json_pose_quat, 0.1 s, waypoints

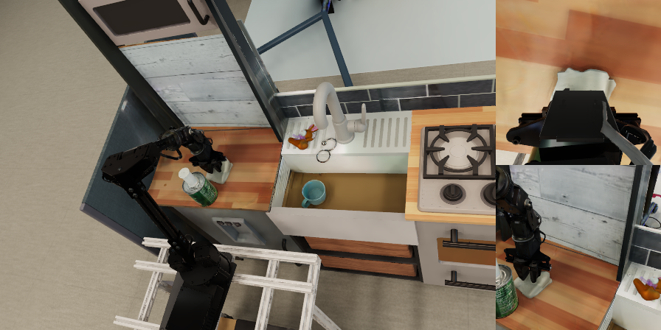R 275 111 26, 2 0 -100, 27 -96 1, 18. Camera -152 -516 860, 41 49 -77, 31 -87 -38
{"arm": {"position": [0.275, 0.111, 0.026], "rotation": [0.003, 0.990, 0.138, 0.009], "gripper": 0.018}}

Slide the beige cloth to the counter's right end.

{"arm": {"position": [0.273, 0.114, 0.016], "rotation": [0.000, 0.991, 0.135, 0.002]}}
